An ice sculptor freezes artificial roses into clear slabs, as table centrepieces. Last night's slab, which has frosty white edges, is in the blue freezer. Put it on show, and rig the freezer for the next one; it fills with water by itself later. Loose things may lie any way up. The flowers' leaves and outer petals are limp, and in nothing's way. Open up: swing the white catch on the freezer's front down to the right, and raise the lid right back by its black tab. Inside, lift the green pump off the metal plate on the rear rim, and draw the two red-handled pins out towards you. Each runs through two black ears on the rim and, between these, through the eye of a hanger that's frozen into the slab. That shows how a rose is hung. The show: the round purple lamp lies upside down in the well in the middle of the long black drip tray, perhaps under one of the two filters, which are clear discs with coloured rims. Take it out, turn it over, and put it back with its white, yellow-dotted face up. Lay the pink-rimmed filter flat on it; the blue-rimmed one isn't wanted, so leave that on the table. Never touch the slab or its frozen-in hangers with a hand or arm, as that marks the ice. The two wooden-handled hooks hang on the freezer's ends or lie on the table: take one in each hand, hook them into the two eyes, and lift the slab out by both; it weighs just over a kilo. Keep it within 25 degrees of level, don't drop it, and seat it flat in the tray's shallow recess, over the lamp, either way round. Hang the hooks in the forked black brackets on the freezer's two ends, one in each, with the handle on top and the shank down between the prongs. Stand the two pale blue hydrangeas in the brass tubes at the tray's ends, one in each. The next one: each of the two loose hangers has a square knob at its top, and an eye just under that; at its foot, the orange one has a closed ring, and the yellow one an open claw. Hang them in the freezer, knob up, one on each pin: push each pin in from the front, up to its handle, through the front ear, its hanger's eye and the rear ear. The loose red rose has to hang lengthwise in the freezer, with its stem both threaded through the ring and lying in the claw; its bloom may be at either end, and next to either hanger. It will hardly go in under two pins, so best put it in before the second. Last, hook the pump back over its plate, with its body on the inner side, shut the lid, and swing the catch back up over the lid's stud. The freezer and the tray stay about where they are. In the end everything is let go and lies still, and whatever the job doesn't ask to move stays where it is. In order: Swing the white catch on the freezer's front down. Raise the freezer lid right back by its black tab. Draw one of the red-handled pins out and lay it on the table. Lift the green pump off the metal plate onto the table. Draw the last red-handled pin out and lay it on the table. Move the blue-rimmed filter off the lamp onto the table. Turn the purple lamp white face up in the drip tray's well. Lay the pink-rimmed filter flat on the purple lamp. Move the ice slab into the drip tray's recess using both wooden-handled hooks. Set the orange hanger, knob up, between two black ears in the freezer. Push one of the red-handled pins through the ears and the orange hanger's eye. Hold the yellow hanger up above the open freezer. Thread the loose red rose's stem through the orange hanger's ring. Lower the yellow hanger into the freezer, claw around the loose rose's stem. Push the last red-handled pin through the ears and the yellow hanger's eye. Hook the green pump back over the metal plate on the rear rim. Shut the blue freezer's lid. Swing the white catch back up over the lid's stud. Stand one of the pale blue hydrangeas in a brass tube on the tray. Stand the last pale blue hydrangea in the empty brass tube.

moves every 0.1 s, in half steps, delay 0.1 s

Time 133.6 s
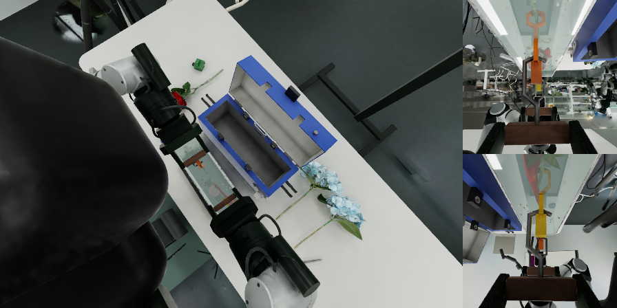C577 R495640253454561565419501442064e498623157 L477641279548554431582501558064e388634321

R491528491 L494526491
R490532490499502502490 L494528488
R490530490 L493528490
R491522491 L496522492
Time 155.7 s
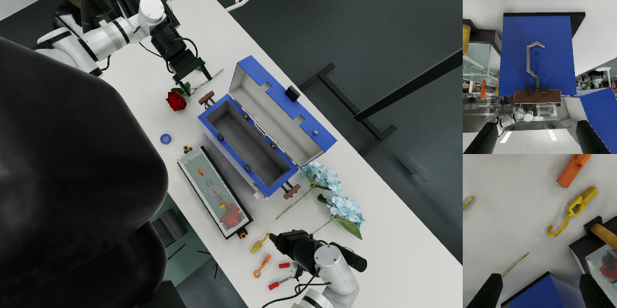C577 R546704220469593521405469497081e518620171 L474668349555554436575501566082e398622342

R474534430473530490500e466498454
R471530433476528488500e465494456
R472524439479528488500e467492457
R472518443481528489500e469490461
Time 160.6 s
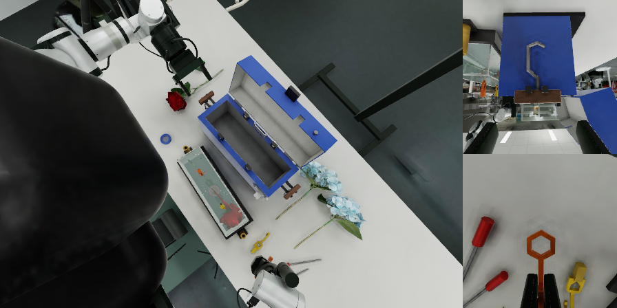C577 R532712195501600502418500557005e501614150 L474668349555554436575501566082e398622342

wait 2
R500488527506498502495e507500505
R494454599521490505495e518502513
R482408678539476508495e533506523
R461366715549464510495e541506529
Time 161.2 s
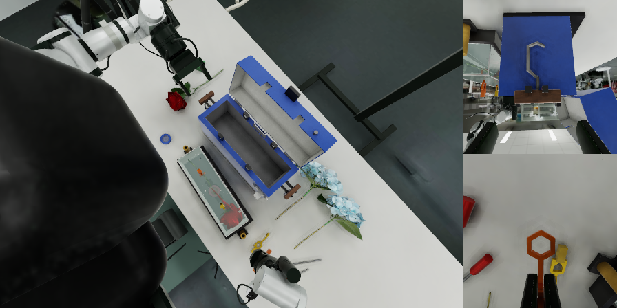C577 R529703213495599515414488550005e504614152 L474668349555554436575501566082e398622342

R439348697549458510495e541504532
R434362649540460506495e536500528
R452408589525472503495e526500518
R482460536510488500495e511500508
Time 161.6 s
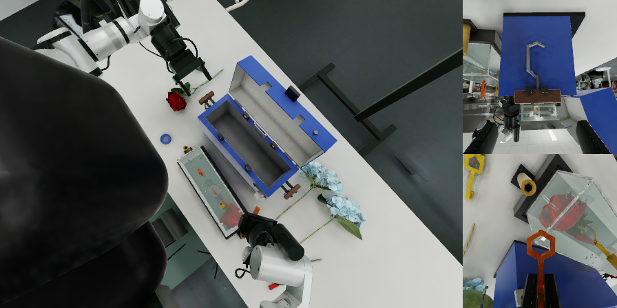C577 R517677243482591538406472522005e510615157 L474668349555554436575501566082e398622342

R499490509
hold
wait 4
R491498530508494499495e501514513
R467486609530480492495e503548551
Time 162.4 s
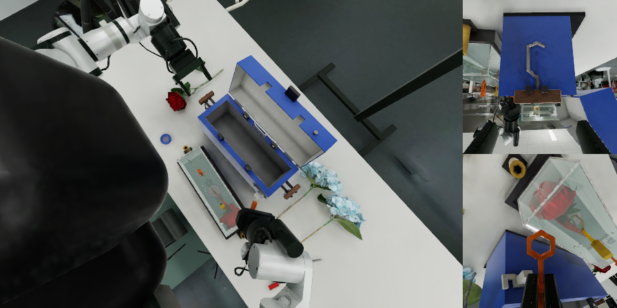C577 R516676246482590540405473518005e511618162 L474668349555554436575501566082e398622342

R426462698553460484495e504580601
R387428743567448479495e508586641
R371404724565448477495e508566645
R398420648544462482495e504538606
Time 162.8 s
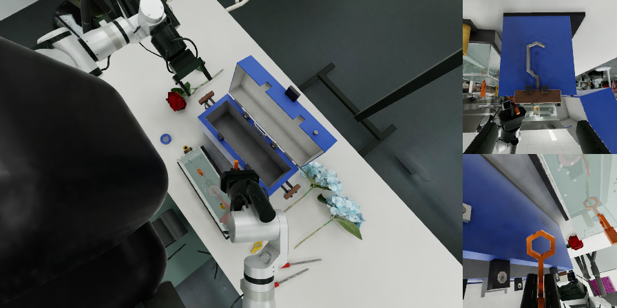C577 R501666282479574564402485485005e512628176 L474668349555554436575501566082e398622342

R451462563519482494495e501514550
R490492515506496499495
hold
hold
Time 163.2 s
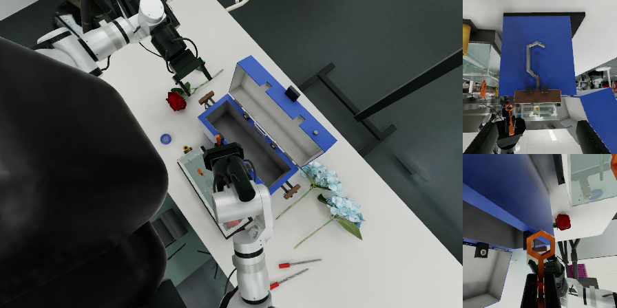C577 R492659295474565571404493472005e512633188 L474668349555554436575501566082e398622342

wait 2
L510494490500502500500e504500501
L536476459499512502500e517500504
L565454416499524504500e536496511
L578436379501534506500e548494515
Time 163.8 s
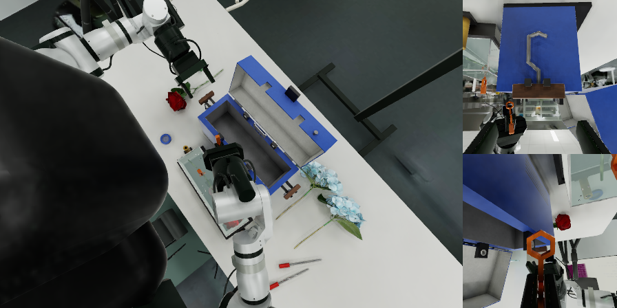C577 R491659295474565571404493471005e512633188 L478665343551554433578503562082e400621343

L568428355504540508500e556490515
L548428345507540507500e556488515
L524438355508536506500e550486513
L504454383507530505500e540488509
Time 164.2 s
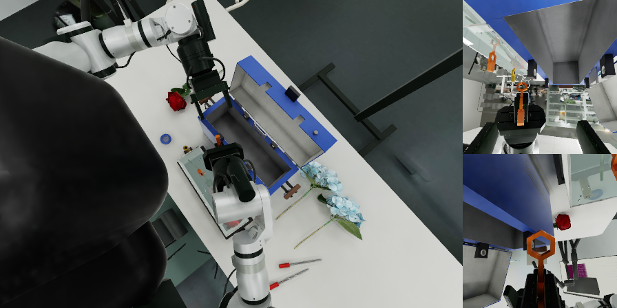C577 R491659295474565571404493471005e512633188 L490651315530558424591508541082e410620346

L496472426505520503500e525492506
L498490469502508501500e510496503
L500498493
hold
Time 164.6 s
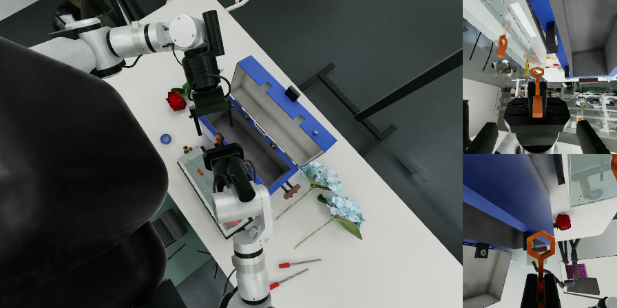C577 R492659295474565571404493471005e512633188 L490646302520560423595509531082e414618347

hold
hold
L503506490503500500460
L505512479503500500460
L503510482502502501465
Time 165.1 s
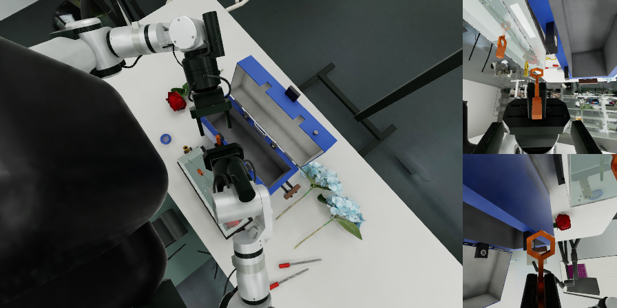C577 R492659295474565571404493471005e512633188 L491647300520561424595508531051e415619346

L503510485502502501483
L506512482502500501494
L506514477
L505514479
